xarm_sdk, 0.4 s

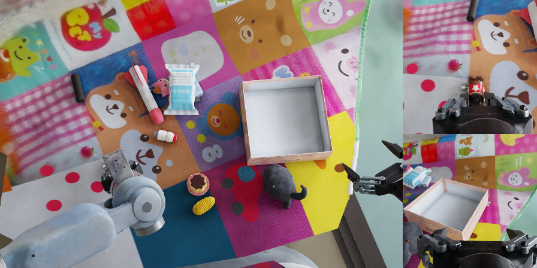R 293 -328 133, 78 22 -59, 26 -97 -1, 103. L 418 215 19, 47 20 -86, 24 -97 -9, 29. Camera 123 76 1198, 27 -7 -96, -24 -97 0
right.set_servo_cartesian([293.2, -327.6, 132.9, -178.7, -53.9, 14.1])
right.set_gripper_position(850)
left.set_servo_cartesian([418.3, 215.4, 19.4, -174.0, -30.2, 10.8])
left.set_gripper_position(240)

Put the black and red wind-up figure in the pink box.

left.set_servo_cartesian([422.3, 186.3, 90.2, -173.6, -29.8, -1.5])
left.set_gripper_position(0)
